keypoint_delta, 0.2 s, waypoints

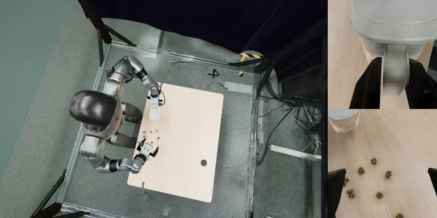R -78 858 -43, 39 65 65, 85 1 -52, 82. L -65 925 205, -3 85 -52, -100 -4 -1, 20. Camera 1043, 0 98 20, 100 0 0

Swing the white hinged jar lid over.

R509508543452504493472504535 L489523503532466454492462454
